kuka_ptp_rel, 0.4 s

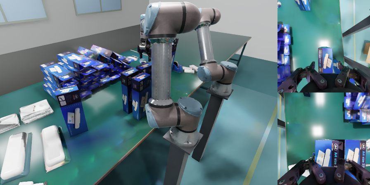R joints 52 -51 67 -108 -87 56, 684 -657 336, 6 0 -100, 100 -5 6, 73. L joints 47 -73 88 -105 -91 -127, 530 -8 406, 0 0 -100, -100 8 0, 87. Camera -199 900 874, 55 -63 -56, -75 -66 0

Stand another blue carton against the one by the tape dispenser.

R: PTP_REL {A1 0.01, A2 0.08, A3 -0.03, A4 -0.06, A5 0.09, A6 0.02}
R: GRIP(77.6)
L: PTP_REL {A1 0.21, A2 0.33, A3 1.06, A4 -1.38, A5 0.01, A6 -0.26}
L: GRIP(87.6)
